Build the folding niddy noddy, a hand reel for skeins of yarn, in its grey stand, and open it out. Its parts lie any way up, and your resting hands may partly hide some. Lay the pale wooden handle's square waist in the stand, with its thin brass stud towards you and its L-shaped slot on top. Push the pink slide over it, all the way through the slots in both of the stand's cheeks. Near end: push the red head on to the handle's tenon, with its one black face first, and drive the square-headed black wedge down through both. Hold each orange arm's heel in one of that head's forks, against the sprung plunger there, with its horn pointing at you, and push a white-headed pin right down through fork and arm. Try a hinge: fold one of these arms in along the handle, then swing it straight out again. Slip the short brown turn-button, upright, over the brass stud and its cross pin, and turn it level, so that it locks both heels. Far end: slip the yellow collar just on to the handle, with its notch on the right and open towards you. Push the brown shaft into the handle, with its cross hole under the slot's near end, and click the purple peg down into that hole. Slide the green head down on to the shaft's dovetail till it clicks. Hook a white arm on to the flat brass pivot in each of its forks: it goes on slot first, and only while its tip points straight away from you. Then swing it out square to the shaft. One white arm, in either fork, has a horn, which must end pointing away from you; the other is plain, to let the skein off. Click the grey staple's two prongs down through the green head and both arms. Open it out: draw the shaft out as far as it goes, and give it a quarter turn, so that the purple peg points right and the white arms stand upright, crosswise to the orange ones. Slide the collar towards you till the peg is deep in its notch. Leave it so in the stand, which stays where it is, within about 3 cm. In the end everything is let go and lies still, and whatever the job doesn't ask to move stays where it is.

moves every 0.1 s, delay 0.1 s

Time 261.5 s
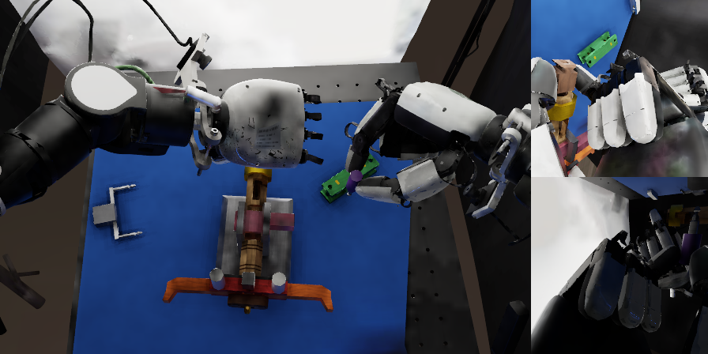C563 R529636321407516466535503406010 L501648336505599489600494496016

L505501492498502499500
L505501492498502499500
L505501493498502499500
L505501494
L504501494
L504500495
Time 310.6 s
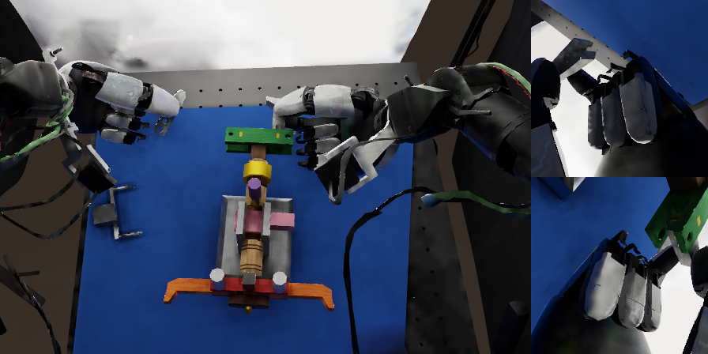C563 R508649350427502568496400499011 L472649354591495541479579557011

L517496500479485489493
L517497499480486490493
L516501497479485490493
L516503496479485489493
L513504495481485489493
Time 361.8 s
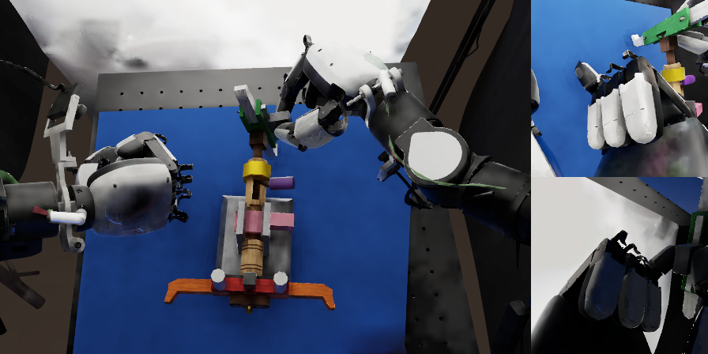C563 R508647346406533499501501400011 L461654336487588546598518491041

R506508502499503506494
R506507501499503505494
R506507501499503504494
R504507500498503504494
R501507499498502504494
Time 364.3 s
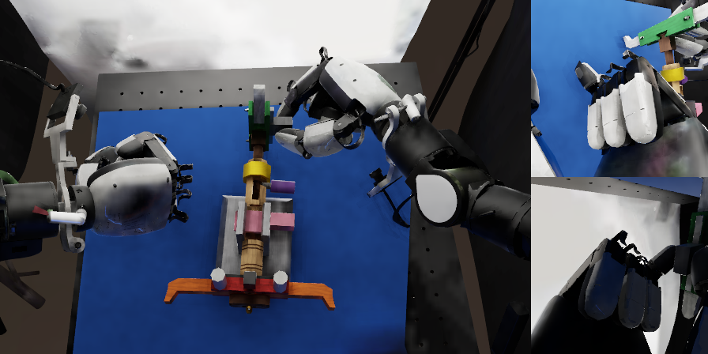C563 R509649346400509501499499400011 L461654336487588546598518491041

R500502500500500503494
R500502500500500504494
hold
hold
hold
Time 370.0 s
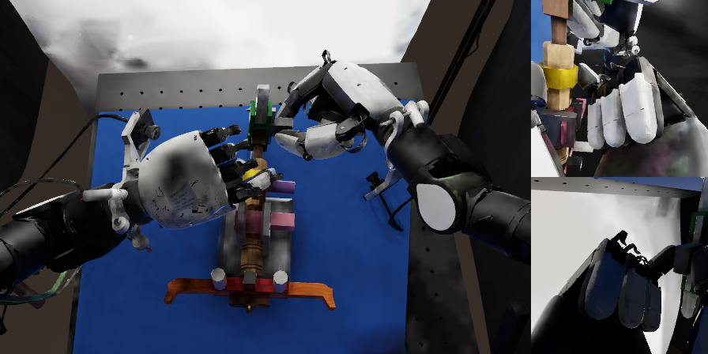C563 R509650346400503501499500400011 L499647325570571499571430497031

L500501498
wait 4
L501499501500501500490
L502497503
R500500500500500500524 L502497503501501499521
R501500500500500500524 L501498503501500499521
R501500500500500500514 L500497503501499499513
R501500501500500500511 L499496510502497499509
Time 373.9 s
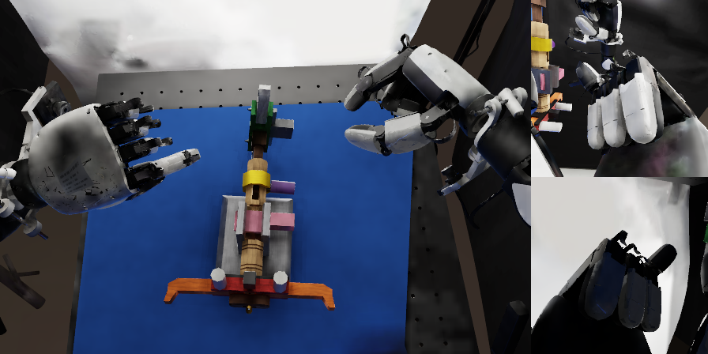C563 R530640343400504501499500400024 L477632323570571498571430496042

hold
hold
hold
hold
hold
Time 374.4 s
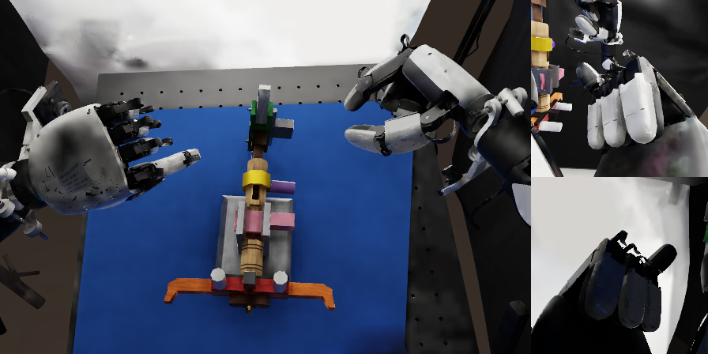C563 R530640343400504501499500400024 L477632322570571498571430496042

hold
hold
hold
hold
hold
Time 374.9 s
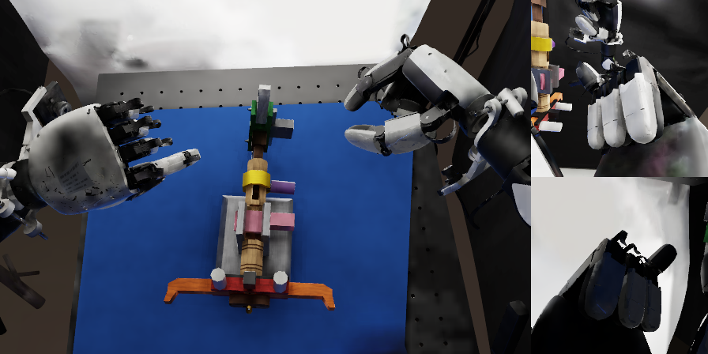C563 R530640343400504501499500400024 L477632322570571498571430496042

done
